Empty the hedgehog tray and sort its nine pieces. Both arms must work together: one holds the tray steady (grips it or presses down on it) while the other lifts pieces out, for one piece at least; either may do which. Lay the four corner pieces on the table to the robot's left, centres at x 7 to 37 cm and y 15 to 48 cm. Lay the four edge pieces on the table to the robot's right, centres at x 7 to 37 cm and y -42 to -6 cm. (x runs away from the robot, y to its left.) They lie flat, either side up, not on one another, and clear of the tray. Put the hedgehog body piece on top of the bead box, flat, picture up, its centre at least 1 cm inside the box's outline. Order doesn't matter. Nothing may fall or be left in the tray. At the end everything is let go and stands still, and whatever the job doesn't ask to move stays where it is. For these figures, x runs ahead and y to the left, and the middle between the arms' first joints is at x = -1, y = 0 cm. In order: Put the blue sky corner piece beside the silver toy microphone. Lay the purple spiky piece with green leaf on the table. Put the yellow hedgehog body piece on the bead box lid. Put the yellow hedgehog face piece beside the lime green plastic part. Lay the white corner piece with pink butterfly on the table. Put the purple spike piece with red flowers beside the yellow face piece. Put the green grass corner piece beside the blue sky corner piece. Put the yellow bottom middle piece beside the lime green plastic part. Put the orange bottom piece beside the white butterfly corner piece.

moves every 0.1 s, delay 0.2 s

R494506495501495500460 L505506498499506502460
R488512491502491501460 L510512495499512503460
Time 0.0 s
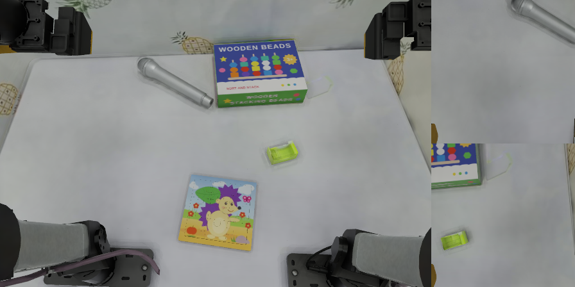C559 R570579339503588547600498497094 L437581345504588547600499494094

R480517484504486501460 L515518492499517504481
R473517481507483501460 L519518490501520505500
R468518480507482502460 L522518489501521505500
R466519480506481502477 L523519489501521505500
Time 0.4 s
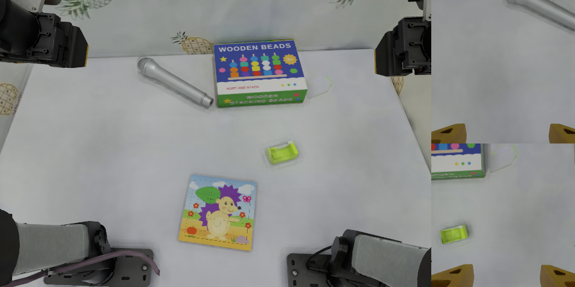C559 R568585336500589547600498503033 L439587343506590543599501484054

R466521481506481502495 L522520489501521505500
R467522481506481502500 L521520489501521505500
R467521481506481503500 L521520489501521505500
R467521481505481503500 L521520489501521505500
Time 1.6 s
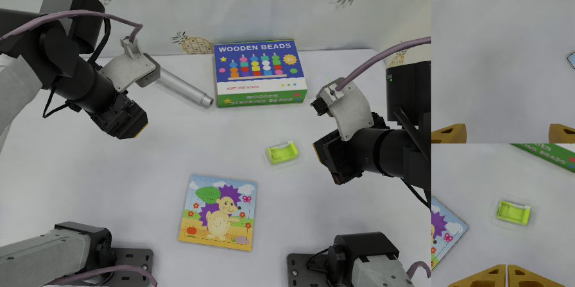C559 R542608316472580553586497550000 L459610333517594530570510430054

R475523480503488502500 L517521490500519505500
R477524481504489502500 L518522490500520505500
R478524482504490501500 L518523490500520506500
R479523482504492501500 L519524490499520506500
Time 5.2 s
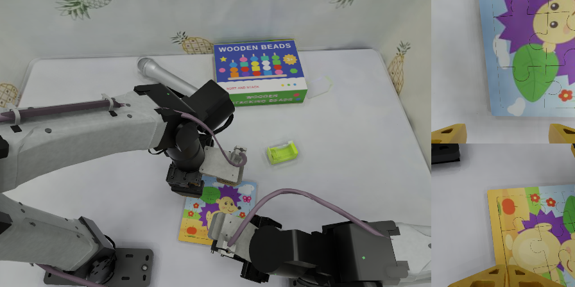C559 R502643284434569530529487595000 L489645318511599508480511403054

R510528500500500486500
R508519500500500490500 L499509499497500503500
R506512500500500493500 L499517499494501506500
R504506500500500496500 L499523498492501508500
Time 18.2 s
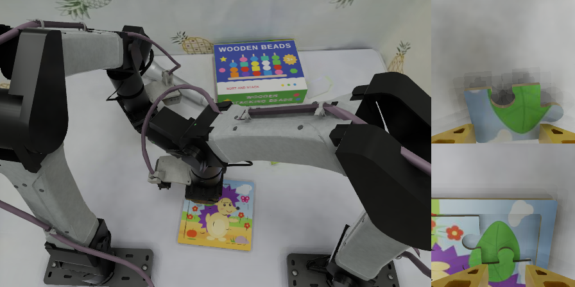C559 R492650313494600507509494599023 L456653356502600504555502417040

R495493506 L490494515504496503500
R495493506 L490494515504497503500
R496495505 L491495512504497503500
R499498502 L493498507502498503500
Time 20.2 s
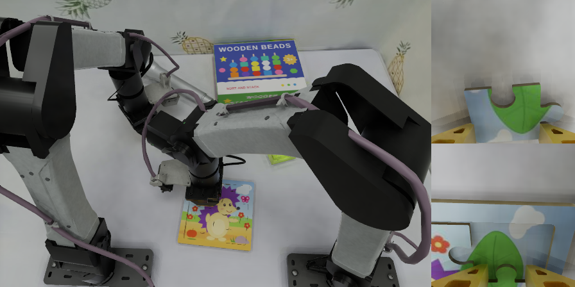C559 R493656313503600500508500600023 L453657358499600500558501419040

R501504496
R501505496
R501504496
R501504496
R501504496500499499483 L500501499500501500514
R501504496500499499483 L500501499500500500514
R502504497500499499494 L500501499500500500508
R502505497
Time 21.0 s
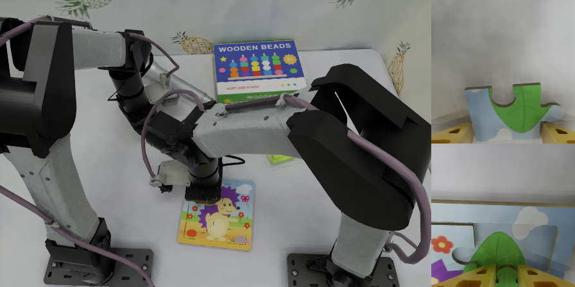C559 R493656313503600500507500600012 L453657358499600500558500419049

R502504497
R502504497 L500501498
R501498498501499501500 L500496499501501500500
R500491499502500503500 L500491500502500499500
R498484500503500505500 L501483503505500499500
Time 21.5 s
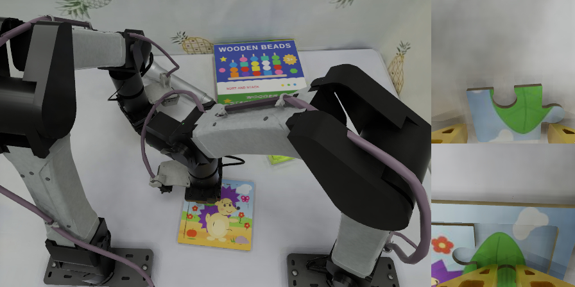C559 R493656313503600500507500600010 L453658358499600500558501419053

R496478501505500507500 L501476505507501499500
R494472503506500509500 L501471506509501498500
R494470504506500509500 L501469507510500498500
R506474504505501507500 L507475498506496498495
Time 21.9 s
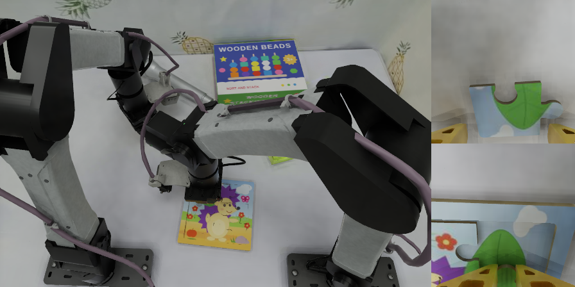C559 R492654313501600501507499600010 L453655359499600502558502419053

R518479503504503504500 L512480490503492498495
R532483503503504502500 L520484481501489497492
R541485504503504500500 L526485475501488497492
R546487505503504500500 L528485473501487497492
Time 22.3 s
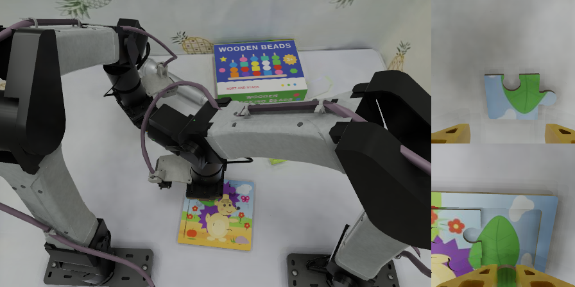C559 R492649313496600505507495600010 L454651359500600508561506421049

R546488505504503500500 L528486473500485496492
R546489505504503499500 L527488473500484496492
R546491504504503499500 L527489472500484496492
R546493504504503498500 L528490472500484496492
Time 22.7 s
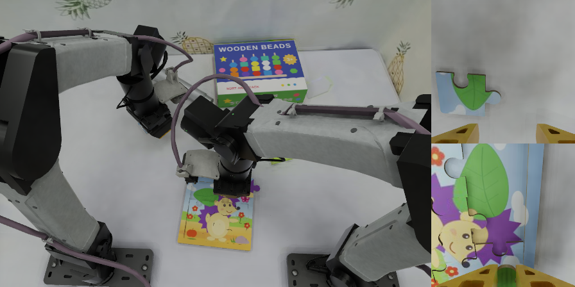C559 R507647313496600506513495599010 L463648351501600508570505429036

R547494503504502498500 L528490472500483495492
R548494503504502498500 L528491472500483495495
R548495503504502498500 L528492471499483495500
R547496503504501497500 L528492471499483495500
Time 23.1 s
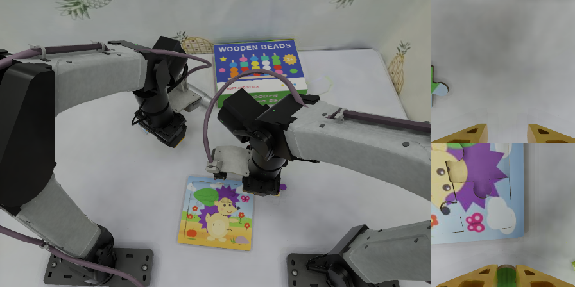C559 R521646314498600507518494598010 L472648342502600507580503439025

R547498502503500497500 L528493471499483495500
R547499501503500497500 L527493471499483495500
R547500500503500497500 L527494472499483495500
R546500499503499497500 L527494472499483495500
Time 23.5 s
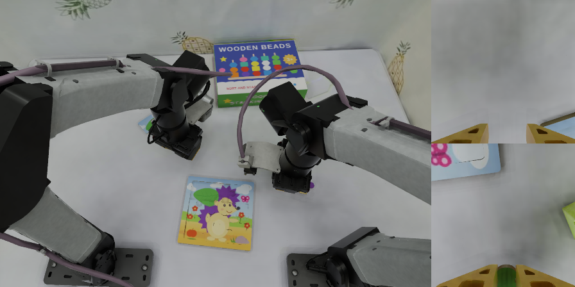C559 R535646316499600509523492597010 L481647333503600506587501451024

R546501498503499496500 L528494472499483495500
R545502498502499496500 L528495473500482494500
R544503499502499496500 L528495475500482494500
R530502499503497497500 L519495482500486495500
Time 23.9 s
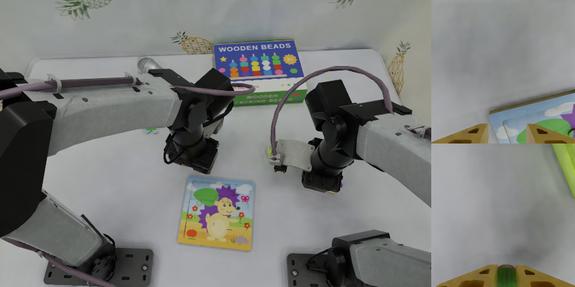C559 R550647316502599510528490595010 L489648324504600505593498463024

R526502499503497497500 L517495485500487495500
R525503498502498498500 L515496485500489496500
R525503499502499498500 L516496484500491496500
R519503498 L513496487500492497500
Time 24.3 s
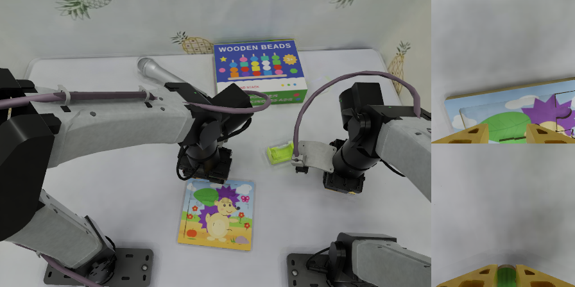C559 R561648317504599511529488595010 L496648318506600505597495476024

R515504497501498499500 L510497489500493497500
R512505497 L509497491500494497500
R510505497501500500500 L508498492500494498500
R509504496 L507498492500495498500
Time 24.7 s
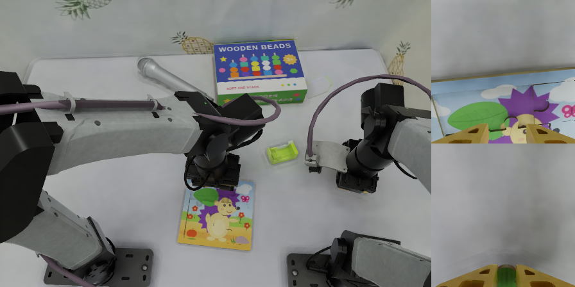C559 R567649317506599512529487595010 L500648315508600505598493483024

R509503497 L507499492500496498500
R508504498501501500500 L506500492500496499500
R507504498 L505500492500496499500
R505503496 L504500494
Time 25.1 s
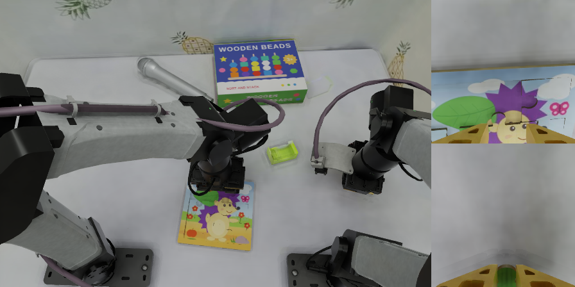C559 R570650317507599512529486595010 L502648313509599506599492488024

R503501496 L502500496
R501500497 L500500497
R501500497 L500500498
R501500497 L500500498
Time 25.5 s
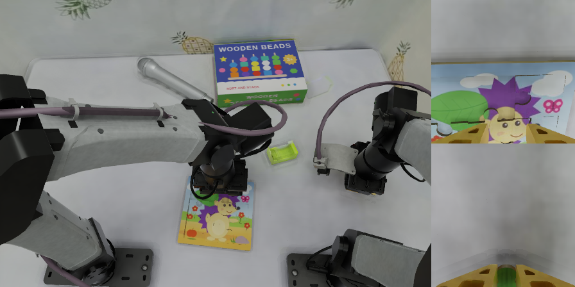C559 R571651317507599512529487595010 L503649312510599506599491491024

R501500497
hold
R500498500
R500498501
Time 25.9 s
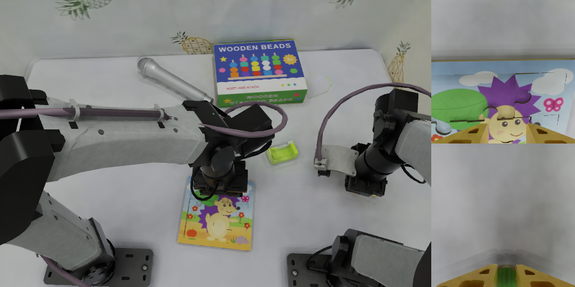C559 R572652316507599511529487595010 L503649311510599506599491491024

hold
hold
hold
R499507496496500501500 L496509499498501504500
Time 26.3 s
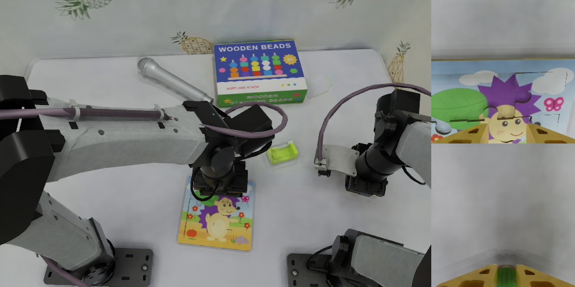C559 R572651317507599512529486595010 L503649311509599506599491491024

R497514492492500503500 L492520497495502508500
R497517489489500503500 L490524496494502510500
R496516489489500503500 L490523495495502509500
R497512492492500502500 L493515497496502506500
R498509493494500502500 L494512498497502505500
R499506496496500501500 L496508499498501504500
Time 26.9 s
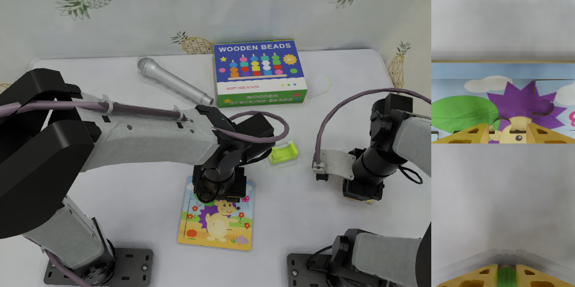C559 R571656314503600503530496595010 L501655310501600501600499491024

R499504497497500501500 L498505499498501503500
R499503498 L498503500
R499503498 L499503500
R499503498 L499502500
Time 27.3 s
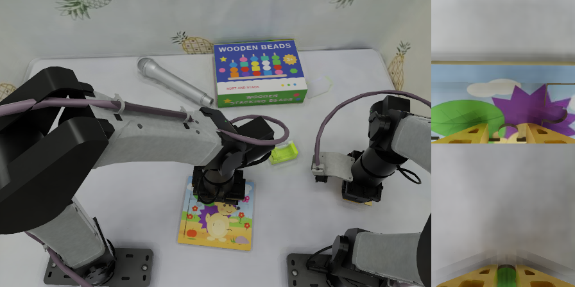C559 R570657313503600501530498595010 L500657309499600499600501490024

R499503498 L499502500
R499503498 L500502501
R499503498 L500502501
R499503498498500500514 L500502500500501500483
R499503498498500500514 L500502500500501500483
R499503496497500501509 L499502499499501501493
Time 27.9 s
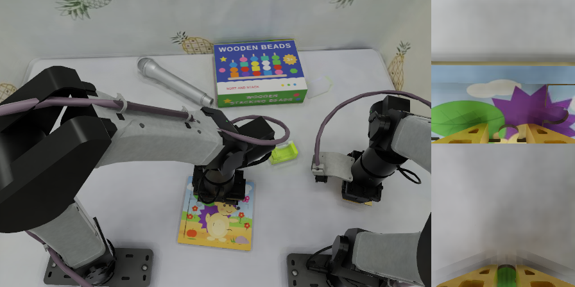C559 R571657314503600501530498595012 L500657309498600499599502489019

R499503494496500501500 L498502499
R498503495496500501500 L499502499
R498503495497500501500
R499498497500500500500 L501495501501500499500
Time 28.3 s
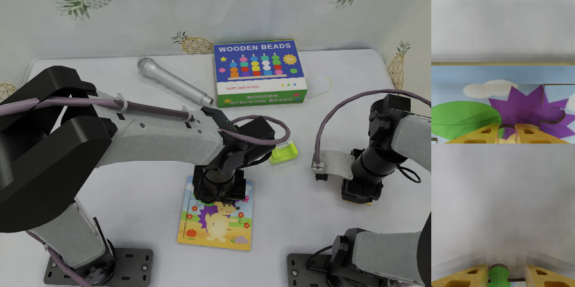C559 R571657315503600503530497595023 L500657309498600499599502489009

R500493499502500499500 L502489501502500496500
R501486503507500497500 L505482503504500494500
R503479508511500496500 L507475504505500491500
R504477510513500495500 L508471505506500490500
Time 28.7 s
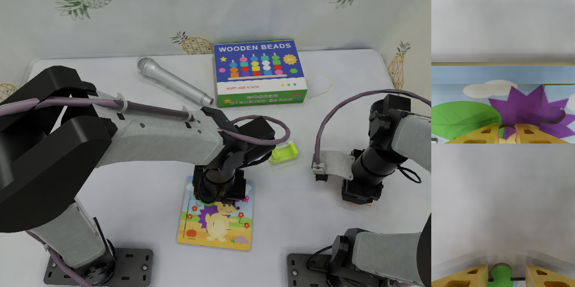C559 R571656314503600503530496595023 L500657309499600499599501489009

R503478510512500496500 L507471505506500490500
R494483505508499498500 L506472509505500493500
R485488499503498500500 L505471515505500495500
R475491497500498501500 L507468526505500495500
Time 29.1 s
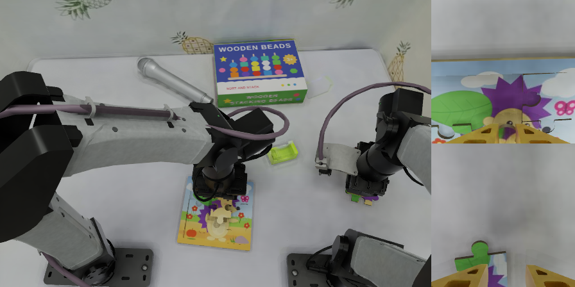C559 R572649317508598517529482594023 L502651310506600503599495489009

R469492496500499502500 L509465536506499494500
R467492496501501502500 L509468541506500494500
R468492496501502501500 L508473541506501496500
R468494495500503501500 L507479540505501497500
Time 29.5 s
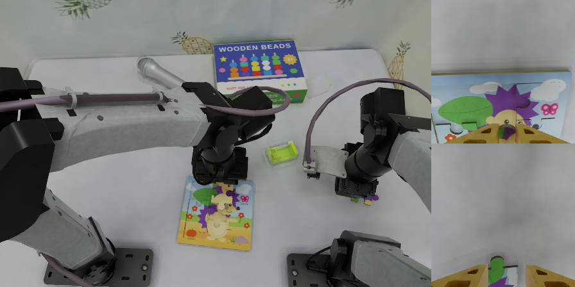C559 R563647315505599516523484596023 L503643317508599506599493489009

R469495494499503501500 L506481541504501498500
R470494495500504500500 L506482542504501498500
R470493497501504500500 L506483543504502498500
R469493498502505500500 L505485543504502498500
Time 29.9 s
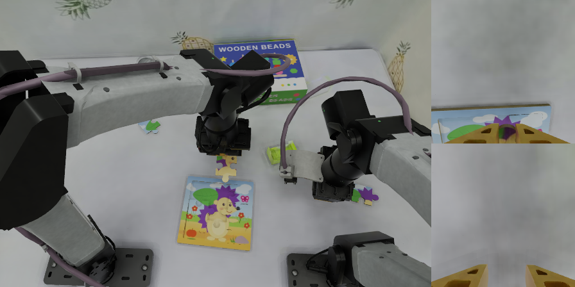C559 R551647312501599513519487597023 L505638330510599510599491490009

R469493499502505501500 L505485543505501498500
R468492501501505501500 L505486543505501497500
R467491503502504501500 L505487542504501498500
R465490504503504502500 L504488543504501498500
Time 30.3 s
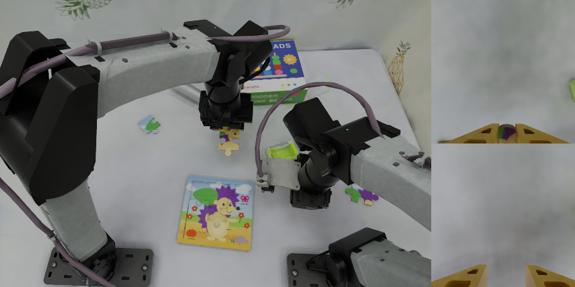C559 R541647309499599511516489598023 L507636342510599512599491489009

R464491504503504502500 L505489543504501498500
R462491505504503503500 L504489543504501498500
R461491505504503503500 L504490543504501497500
R461492504503503504500 L504491543504501497500
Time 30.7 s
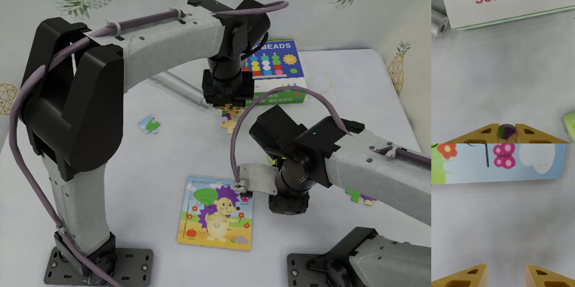C559 R529647306498600507514493599023 L508635357510598514599491489010

R460492504503503504500 L504492542504501498500
R459493503503502504500 L505493542504501498500
R459493502503502504500 L505493541504500497500
R470493504503502504500 L503493530503500497500
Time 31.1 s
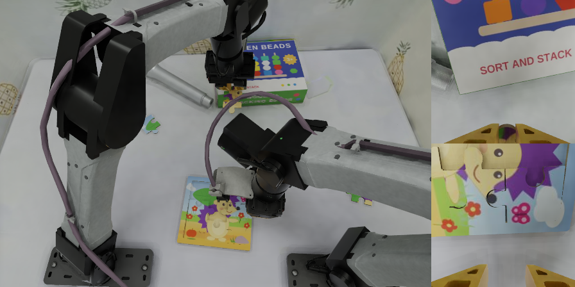C559 R518648305496600507512494599023 L510635370511598517599491488010

R472493504503502504500 L501493526503500498500
R472493503503501504500 L502492524503500498500
R470493503502501504500 L503493526503500497500
R475493503502501504500 L500494521502500498500
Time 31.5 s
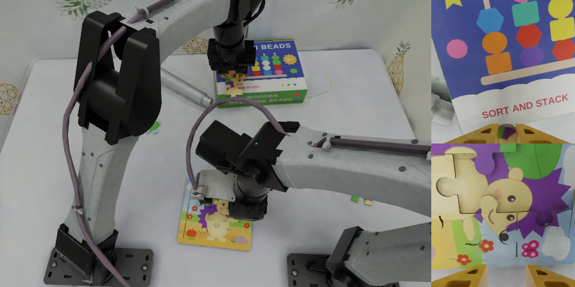C559 R511649303495600506512494599023 L511635380511597519599491488010

R477493504502501504500 L499495518
R478493503502500504500 L500495516502500498500
R478493503502500504500 L501494515503500497500
R479493503502500504500 L500494513502500497500
